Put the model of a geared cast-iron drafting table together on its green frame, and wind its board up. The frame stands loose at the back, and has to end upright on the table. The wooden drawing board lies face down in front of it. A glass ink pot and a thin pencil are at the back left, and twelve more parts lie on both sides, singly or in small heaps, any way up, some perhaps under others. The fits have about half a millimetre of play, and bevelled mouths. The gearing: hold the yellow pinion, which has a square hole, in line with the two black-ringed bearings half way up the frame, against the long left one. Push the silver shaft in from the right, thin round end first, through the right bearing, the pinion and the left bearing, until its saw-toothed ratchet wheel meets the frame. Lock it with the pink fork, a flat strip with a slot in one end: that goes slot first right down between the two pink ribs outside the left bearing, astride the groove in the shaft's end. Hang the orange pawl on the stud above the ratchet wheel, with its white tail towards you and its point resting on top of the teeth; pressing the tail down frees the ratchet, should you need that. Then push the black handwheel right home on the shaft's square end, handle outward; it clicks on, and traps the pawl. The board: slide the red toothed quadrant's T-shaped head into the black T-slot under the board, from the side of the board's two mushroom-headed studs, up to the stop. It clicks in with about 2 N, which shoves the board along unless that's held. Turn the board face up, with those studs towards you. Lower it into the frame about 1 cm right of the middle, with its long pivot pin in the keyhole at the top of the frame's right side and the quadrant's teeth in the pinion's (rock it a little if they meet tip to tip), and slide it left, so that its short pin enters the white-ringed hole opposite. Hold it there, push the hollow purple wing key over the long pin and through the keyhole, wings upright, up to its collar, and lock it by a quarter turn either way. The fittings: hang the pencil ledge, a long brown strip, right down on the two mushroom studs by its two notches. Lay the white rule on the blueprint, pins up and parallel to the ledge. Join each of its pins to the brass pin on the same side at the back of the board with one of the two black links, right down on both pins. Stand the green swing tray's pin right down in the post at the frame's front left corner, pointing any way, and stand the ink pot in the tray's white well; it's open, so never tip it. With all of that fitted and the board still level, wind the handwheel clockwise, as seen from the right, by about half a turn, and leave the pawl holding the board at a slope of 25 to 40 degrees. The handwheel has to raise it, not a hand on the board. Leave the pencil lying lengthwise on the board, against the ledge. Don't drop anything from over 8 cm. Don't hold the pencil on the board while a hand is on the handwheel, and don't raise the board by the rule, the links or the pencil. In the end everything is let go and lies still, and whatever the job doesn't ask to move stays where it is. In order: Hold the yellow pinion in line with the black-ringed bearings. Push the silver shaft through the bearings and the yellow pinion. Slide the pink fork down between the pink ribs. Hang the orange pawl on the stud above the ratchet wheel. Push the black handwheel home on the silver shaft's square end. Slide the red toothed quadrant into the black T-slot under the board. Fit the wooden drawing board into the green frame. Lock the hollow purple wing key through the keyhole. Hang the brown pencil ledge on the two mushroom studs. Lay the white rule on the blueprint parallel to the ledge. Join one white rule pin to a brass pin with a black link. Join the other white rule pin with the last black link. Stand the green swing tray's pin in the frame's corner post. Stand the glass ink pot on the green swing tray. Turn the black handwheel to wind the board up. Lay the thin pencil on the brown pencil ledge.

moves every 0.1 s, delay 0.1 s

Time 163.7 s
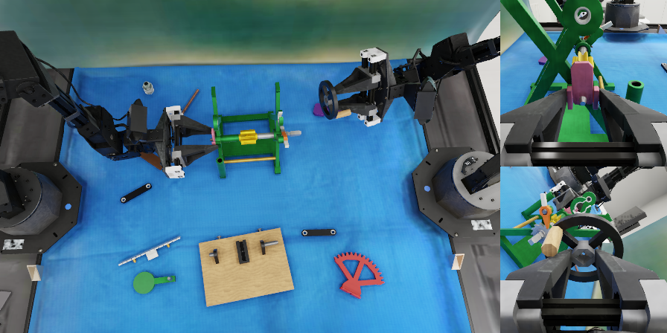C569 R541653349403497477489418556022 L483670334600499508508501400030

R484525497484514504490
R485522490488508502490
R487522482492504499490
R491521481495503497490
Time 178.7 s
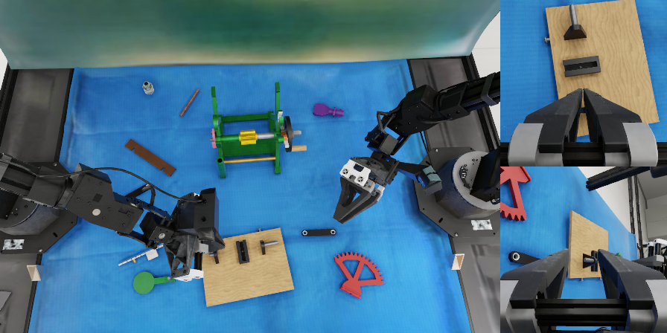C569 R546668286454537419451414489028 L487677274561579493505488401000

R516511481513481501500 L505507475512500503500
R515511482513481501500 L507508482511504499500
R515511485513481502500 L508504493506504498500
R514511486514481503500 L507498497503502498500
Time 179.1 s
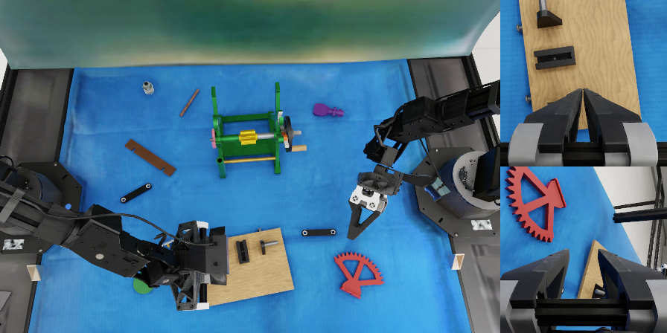C569 R552672279473549417457417465028 L487682267556583502504500400000

R514511489514481503500 L506494498
R513511490514481504500 L506494499
R512510492513481504500 L505494498
R510510494513482505500 L505494498
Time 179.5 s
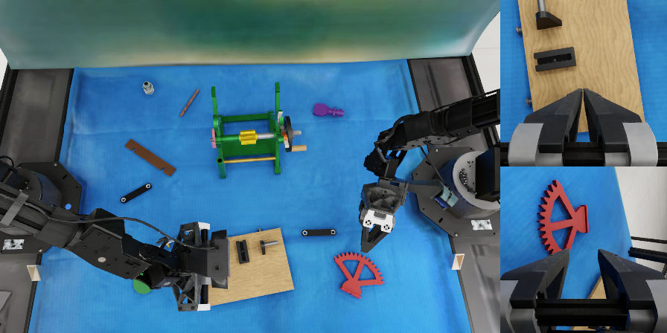C569 R559676275489561422472423443028 L488682267557582503504501400000

R509509496513482506500 L504495498
R508509497513482507500 L503496499
R506508498513482508500 L501498499
R505507498513482508500
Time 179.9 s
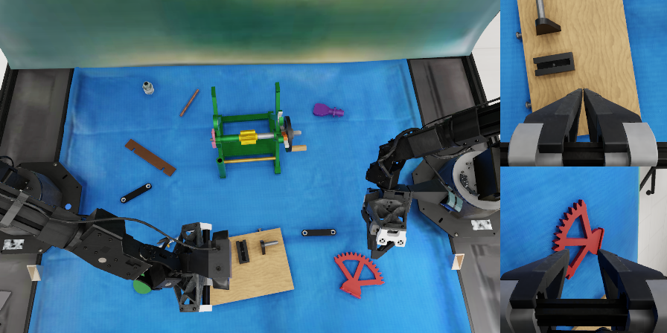C569 R563679274500571430489430430028 L489681267557582503504501400000

R502506499513482509500
R501505499513482510500
R499505500512482510500
R497504500512482511500
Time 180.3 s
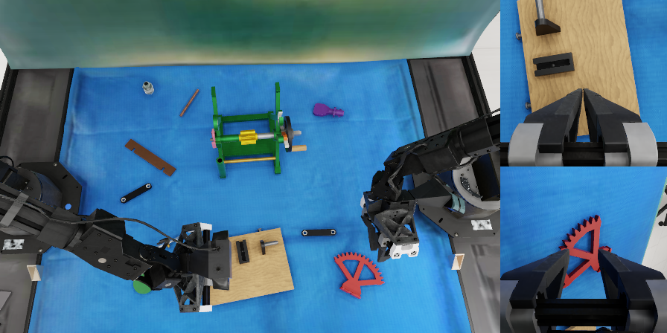C569 R566681274507582443516443419028 L489681267558582503504501400000

R495502500511483511500
R494501499511483512500
R492500498511482512500
R490499497510482513500
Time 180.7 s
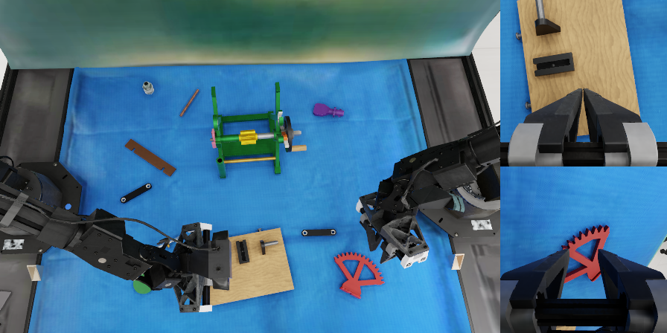C569 R566682273506590456540457419028 L489681267558582503504501400000

R489497497509482514500
R488496496509483514500
R487494494508482515500
R486494492508482515500
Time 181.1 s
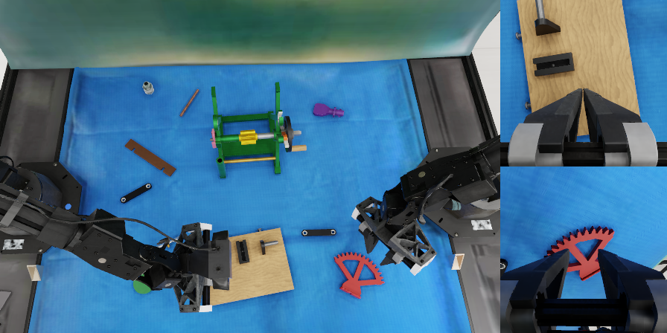C569 R564681272501594466561473426028 L489681267558582503504501400000

R485493492507483515500
R486493492506484513500
R488494493504488511500
R488498495504486511500
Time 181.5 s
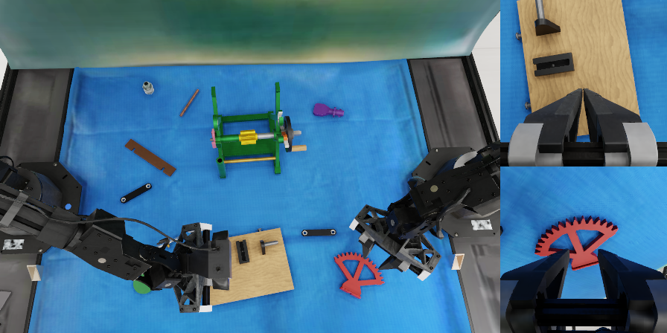C569 R562680270493596472576487437028 L489681267558582503504501400000

R489502498504483511500
R490504500504484509500
R494507501503487507500
R497506501502493504500
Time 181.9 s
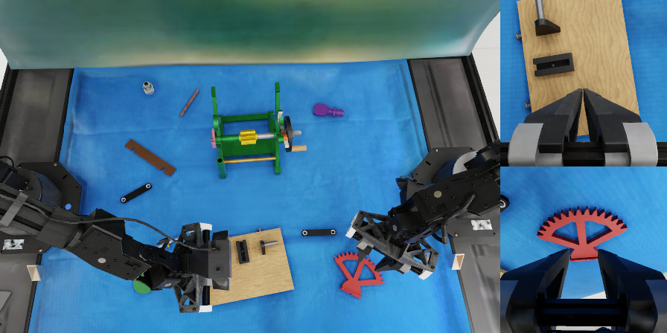C569 R559680269487595473587498451028 L489681267558582503504501400000

R498504500501496502500
R498502500
R499502500
R499502499
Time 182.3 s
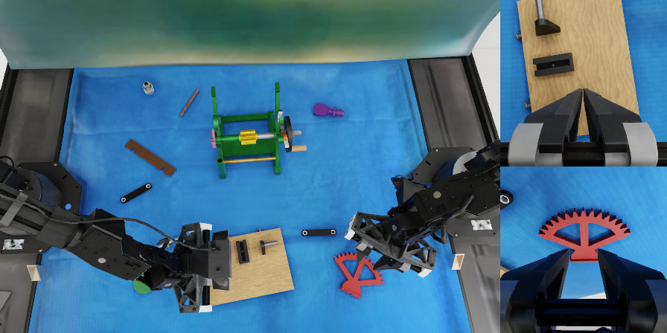C569 R559680269486595473588500453028 L489681267558582503504501400000

R499502500
R499502500
hold
hold
